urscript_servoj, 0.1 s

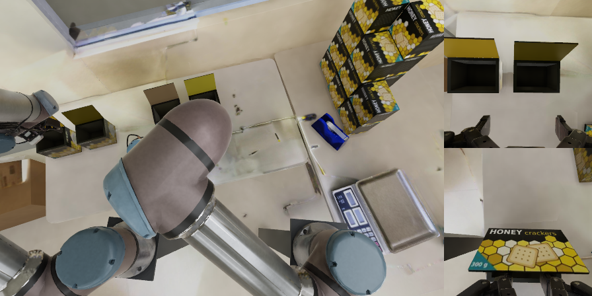R joints 144 -30 103 -171 -87 132, 292 298 192, 6 14 -99, 99 14 8, 39. L joints 130 -46 108 -154 -96 -158, 408 699 295, 6 -7 -100, 25 -96 8, 88. Camera 66 -21 1192, 30 4 -95, 1 -100 -3
servoj([2.5102, -0.5253, 1.7903, -2.9911, -1.5165, 2.3018]) # right
rq_move(141) # right
servoj([2.2685, -0.7998, 1.8900, -2.6793, -1.6682, -2.7648]) # left
rq_move(0) # left

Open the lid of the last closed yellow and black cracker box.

servoj([2.5351, -0.5310, 1.7509, -2.9499, -1.5206, 2.3285]) # right
rq_move(1) # left
